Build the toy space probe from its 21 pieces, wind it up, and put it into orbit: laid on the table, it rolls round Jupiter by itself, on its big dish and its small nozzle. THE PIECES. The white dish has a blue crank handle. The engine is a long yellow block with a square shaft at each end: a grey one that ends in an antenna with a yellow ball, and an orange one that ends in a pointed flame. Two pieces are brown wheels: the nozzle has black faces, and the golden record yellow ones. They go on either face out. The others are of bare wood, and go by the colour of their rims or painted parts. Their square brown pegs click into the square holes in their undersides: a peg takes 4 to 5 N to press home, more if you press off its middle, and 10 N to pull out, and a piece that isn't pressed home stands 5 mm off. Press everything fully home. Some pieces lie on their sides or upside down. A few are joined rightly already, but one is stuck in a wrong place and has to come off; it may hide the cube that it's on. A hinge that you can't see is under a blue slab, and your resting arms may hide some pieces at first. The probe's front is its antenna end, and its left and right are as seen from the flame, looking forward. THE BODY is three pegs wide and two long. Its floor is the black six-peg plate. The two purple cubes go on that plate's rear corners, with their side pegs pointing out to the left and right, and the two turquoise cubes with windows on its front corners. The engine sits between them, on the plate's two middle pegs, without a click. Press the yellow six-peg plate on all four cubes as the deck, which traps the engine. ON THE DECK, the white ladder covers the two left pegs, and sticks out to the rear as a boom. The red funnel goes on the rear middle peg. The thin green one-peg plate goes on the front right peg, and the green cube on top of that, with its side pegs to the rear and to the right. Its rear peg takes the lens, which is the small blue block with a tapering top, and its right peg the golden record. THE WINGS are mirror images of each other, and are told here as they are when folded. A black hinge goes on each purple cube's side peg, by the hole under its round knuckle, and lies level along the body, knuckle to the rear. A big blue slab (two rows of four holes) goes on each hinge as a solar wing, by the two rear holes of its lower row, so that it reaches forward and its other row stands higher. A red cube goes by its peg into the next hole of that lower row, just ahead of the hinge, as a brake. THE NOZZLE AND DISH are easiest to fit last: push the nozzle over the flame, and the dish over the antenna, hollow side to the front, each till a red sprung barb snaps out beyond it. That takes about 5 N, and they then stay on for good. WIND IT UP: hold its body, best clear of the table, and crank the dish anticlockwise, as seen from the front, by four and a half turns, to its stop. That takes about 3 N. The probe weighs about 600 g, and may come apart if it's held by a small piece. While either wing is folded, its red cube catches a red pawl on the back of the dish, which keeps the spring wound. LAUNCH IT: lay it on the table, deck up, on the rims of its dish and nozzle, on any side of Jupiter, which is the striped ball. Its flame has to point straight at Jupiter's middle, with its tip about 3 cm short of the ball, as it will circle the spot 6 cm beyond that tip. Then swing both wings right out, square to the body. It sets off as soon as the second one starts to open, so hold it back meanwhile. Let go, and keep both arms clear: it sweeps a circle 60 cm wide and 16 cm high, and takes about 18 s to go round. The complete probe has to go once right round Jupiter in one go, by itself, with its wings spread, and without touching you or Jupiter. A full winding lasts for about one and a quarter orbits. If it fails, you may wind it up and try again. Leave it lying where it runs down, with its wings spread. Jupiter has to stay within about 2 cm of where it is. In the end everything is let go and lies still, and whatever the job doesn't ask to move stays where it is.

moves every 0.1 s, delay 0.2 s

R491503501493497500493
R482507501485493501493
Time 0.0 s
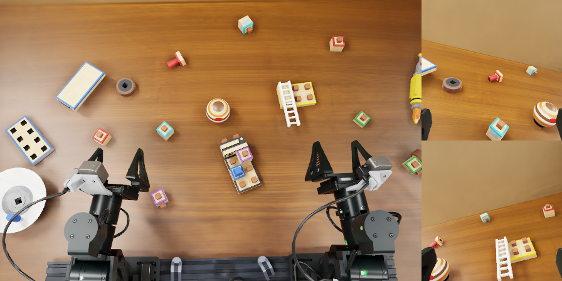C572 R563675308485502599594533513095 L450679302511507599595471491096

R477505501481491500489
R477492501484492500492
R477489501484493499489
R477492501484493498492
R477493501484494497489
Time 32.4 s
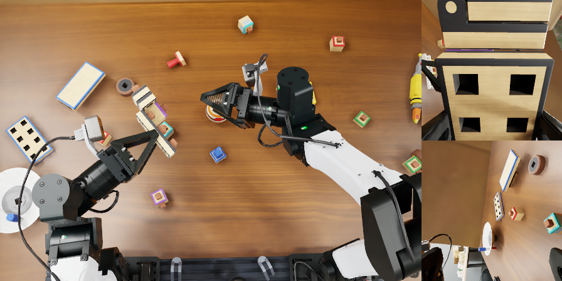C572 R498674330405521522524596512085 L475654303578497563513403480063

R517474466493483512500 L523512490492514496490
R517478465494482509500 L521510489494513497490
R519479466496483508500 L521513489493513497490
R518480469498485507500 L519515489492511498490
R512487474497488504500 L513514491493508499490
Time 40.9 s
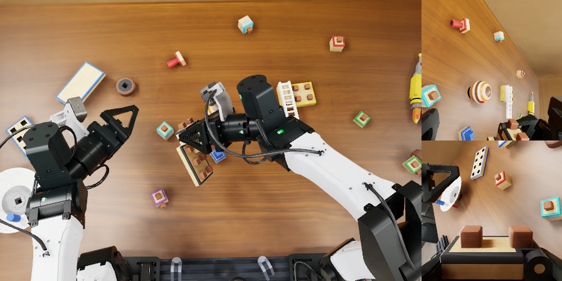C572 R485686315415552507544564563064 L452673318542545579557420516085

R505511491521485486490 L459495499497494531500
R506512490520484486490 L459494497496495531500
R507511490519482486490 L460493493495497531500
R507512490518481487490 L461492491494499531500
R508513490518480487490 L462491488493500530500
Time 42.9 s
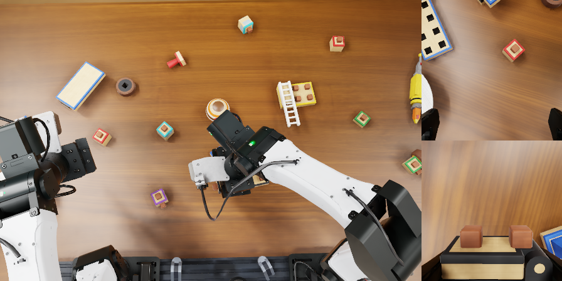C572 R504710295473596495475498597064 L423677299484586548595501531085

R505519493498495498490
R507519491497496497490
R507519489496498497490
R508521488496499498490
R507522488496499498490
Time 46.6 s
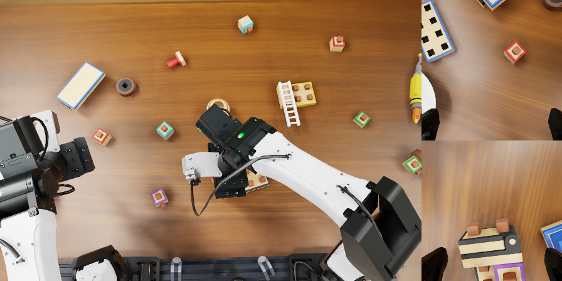C572 R501705294480597490490509599076 L423677299484586548595501531085

R473491506500527494492
R473492506500528494495
R473492504500528494493
R472492504501529494495
R472492503502529494493
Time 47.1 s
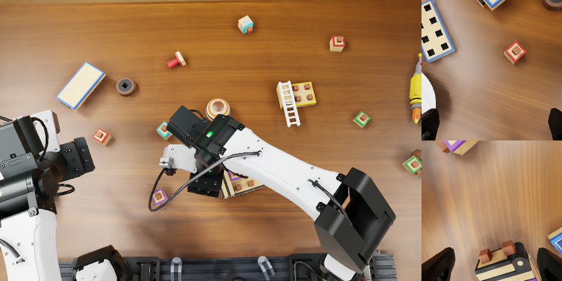C572 R491703294487599490521513597064 L423677299484586548595501531085

R472492502502529494495
R472493501503529495494
R472495501503530495500
R473496499504530495500
R473496498504530495500
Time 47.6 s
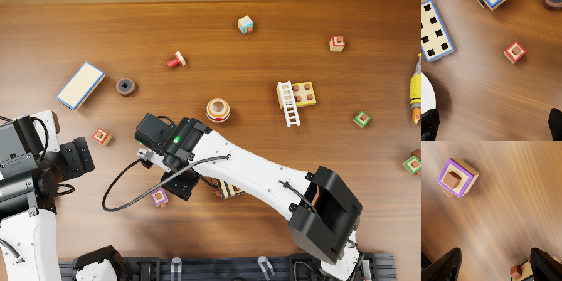C572 R481702291492599491551511585054 L423677299484586548595501531085

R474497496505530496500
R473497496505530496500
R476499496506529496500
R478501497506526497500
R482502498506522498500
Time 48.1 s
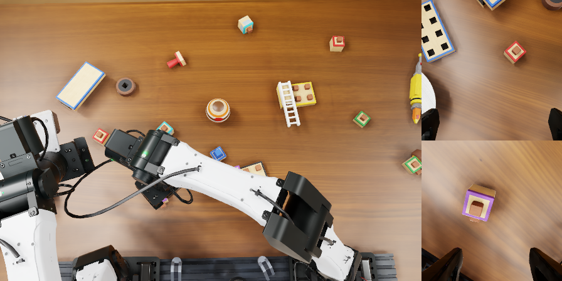C572 R471702286497600494577506564054 L423677299484586548595501531085

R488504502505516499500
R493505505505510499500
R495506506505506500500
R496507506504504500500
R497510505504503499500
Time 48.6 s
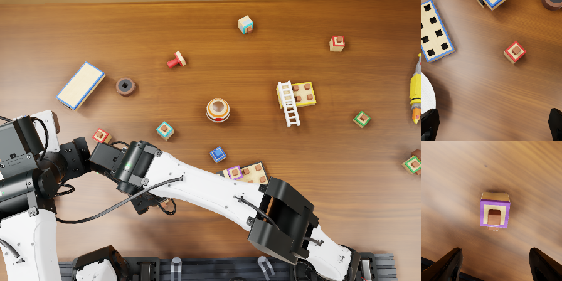C572 R468705284499600497587503549054 L423677299484586548595501531085

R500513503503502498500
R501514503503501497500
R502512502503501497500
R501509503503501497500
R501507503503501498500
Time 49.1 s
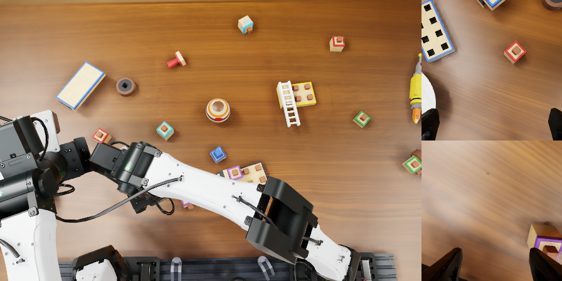C572 R467706285498600497588503547054 L423677299484586548595501531085

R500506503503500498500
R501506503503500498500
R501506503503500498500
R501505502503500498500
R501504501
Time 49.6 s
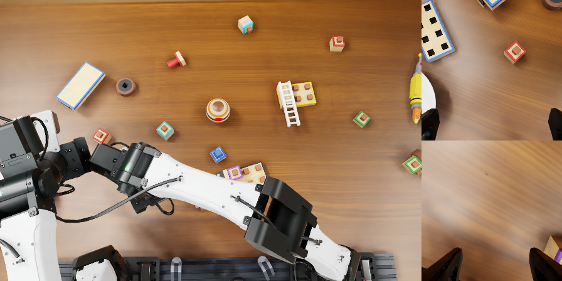C572 R467707285498600499588502547054 L423677299484586548595501531085

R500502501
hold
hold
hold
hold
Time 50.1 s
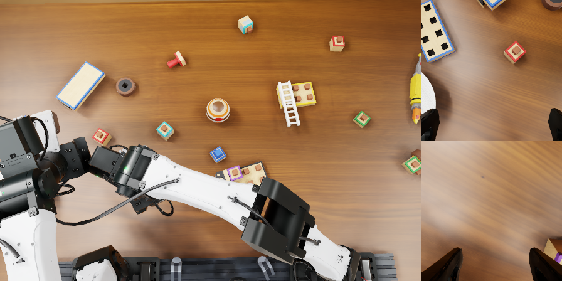C572 R467708285500600500588500547054 L423677299484586548595501531085

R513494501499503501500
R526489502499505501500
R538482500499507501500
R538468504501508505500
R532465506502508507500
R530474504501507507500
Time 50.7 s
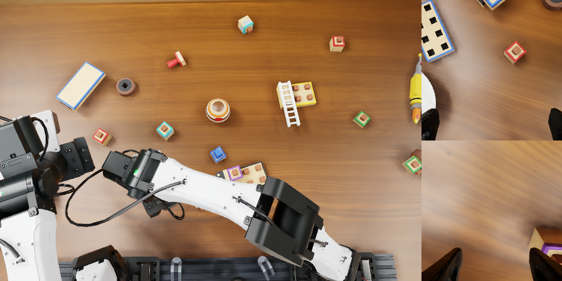C572 R478710284505600498590496544054 L423677299484586548595501531085

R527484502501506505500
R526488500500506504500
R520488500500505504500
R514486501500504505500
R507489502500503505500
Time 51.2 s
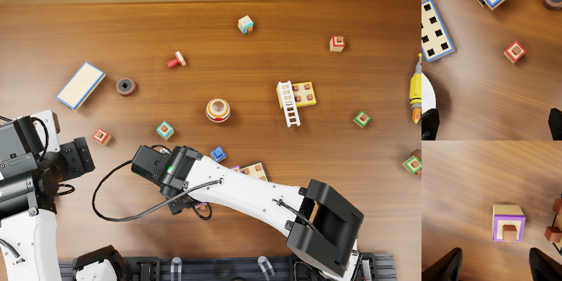C572 R490707284504600499593497537054 L423677299484586547595501531085

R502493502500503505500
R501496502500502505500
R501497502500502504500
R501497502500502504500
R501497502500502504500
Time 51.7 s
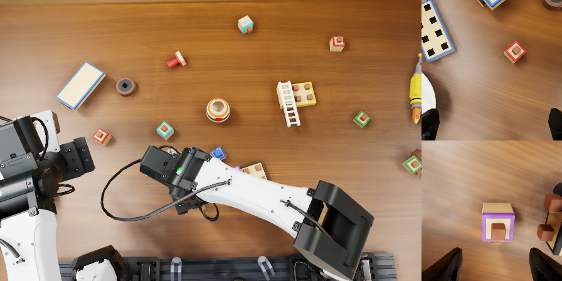C572 R492709284503600499593498536054 L423677299484586547595501531085

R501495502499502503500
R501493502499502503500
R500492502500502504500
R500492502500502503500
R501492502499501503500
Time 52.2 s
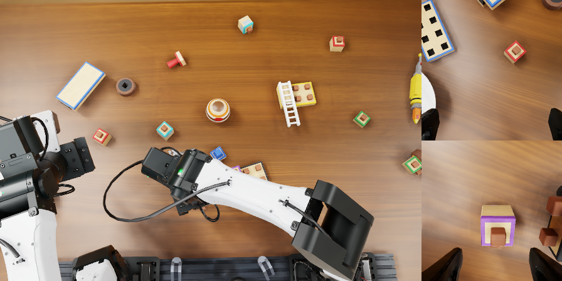C572 R491710284502600500593498536054 L423677299484586547595501531085

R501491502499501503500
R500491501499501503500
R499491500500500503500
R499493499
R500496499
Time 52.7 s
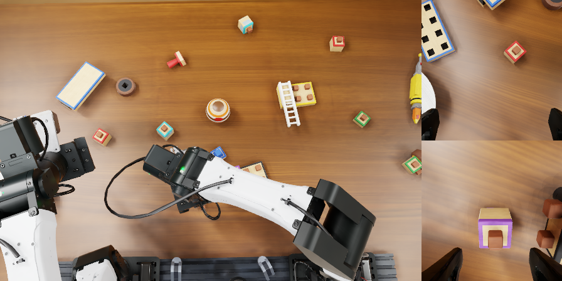C572 R492709285500600500594500534054 L423677299484586547595501531085

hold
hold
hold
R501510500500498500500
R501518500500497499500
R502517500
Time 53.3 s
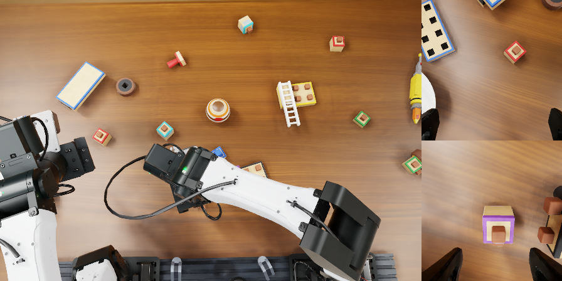C572 R492709284499600500594501534054 L423677299484586547595501531085

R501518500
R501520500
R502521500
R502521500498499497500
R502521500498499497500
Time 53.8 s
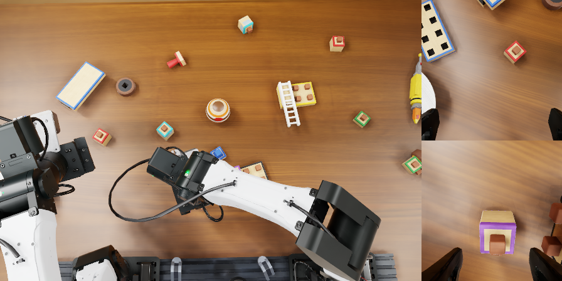C572 R492713284498600501593502536054 L423677299484586547595501531085

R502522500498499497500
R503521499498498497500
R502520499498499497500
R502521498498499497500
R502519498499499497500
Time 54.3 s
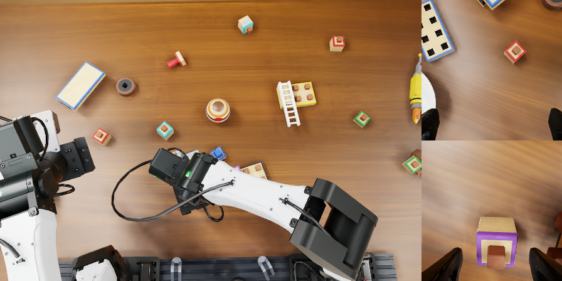C572 R492716285497600500593502537054 L423677299484587547595501531085

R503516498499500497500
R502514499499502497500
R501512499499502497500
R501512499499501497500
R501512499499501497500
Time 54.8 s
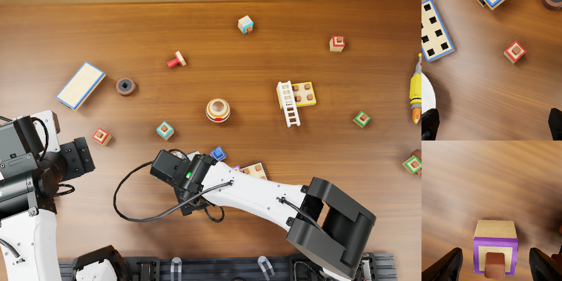C572 R492718285497600500593502536054 L423677299484587547595501531085

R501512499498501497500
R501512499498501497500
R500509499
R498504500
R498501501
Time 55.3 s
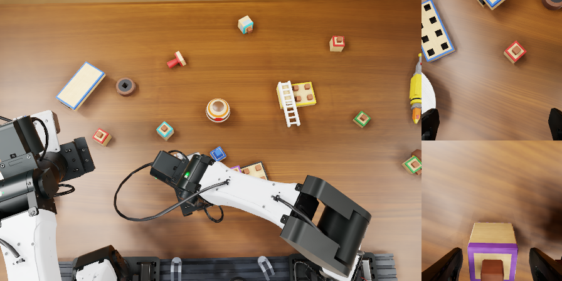C572 R493721284501600498593500536054 L423677299484587547595501531085

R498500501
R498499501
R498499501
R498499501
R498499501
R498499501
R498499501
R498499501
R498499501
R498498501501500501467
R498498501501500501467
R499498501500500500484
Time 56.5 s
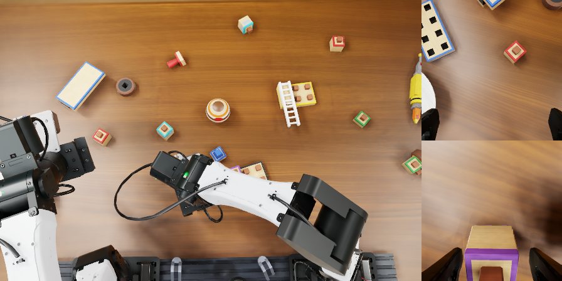C572 R493721284501600498594500535037 L423677299484587547595501531085

R499499500500500500490
R499499500500500500490
R501500499500500500490
hold
hold
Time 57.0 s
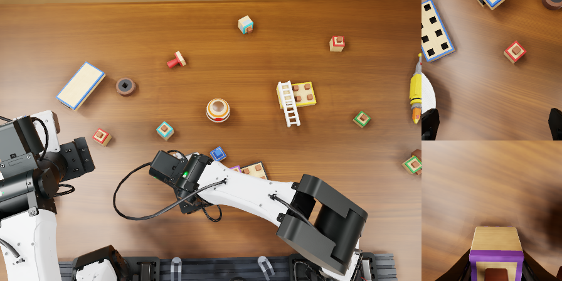C572 R492721284500600499594501535032 L423677299484587547595501531085

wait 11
R499485500501499501490
R497469502501499502490
R500455510504506502490
R498445521508513504490
R501444526508520505490
R507450529507525504490
R511456526506527503490
R512460523505527503490
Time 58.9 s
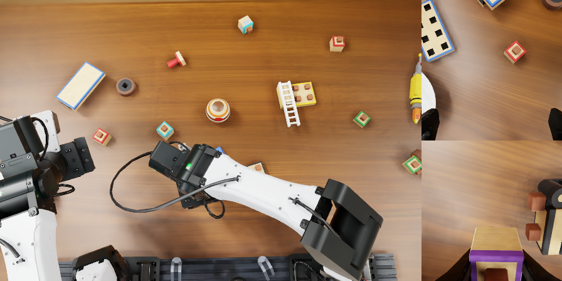C572 R496706287501600499598499521032 L423677299484587547595501531085

R513462520504526503490
R513463520504527503490
R514467518503527503490
R514470517503527503490
R516474516504527502490
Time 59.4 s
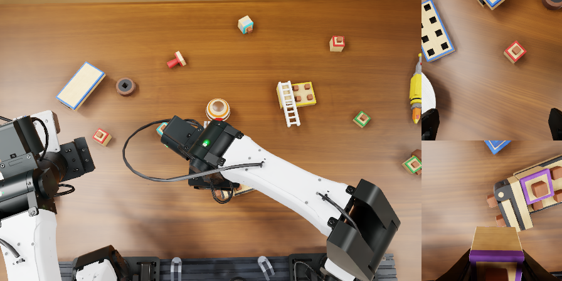C572 R502695292502600499599498487032 L423677299484587547595501531085

R516476515504527502490
R517480515505527502490
R517484516505527502490
R519490515505527502490
R521497514504528501490
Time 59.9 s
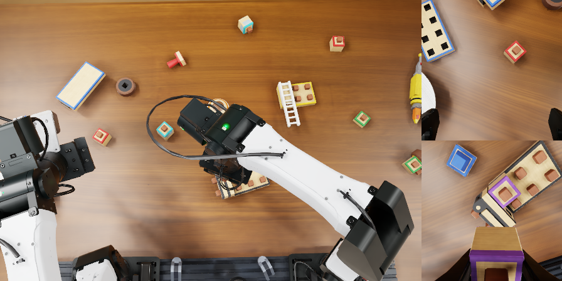C572 R509691297501600499589498455032 L423677299484587547595501531085

R524507511503528499490
R523513511503528499490
R524518509503527498490
R526519509503527498490
R527519508503527498490
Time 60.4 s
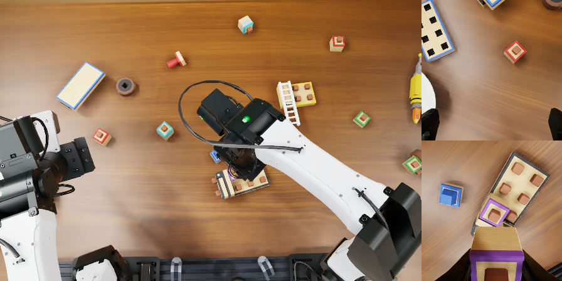C572 R516695300500600500569500428032 L423677299484587547595501531085

R527519507503527498490
R521511505503520498490
R518510504503516498490
R516509505503514498490
R517510504502513498490
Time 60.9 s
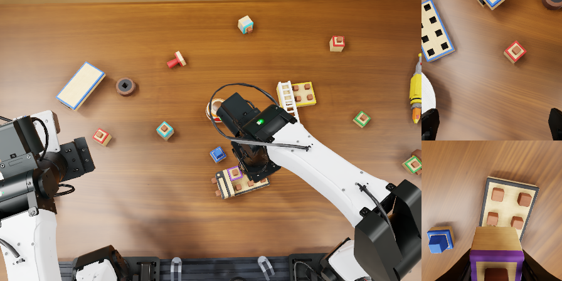C572 R523703302501600501546501411032 L423677299484587547595501531085

R516508504502512498490
R513504504502509498490
R510503504502506499490
R508504505502503499490
R508505504
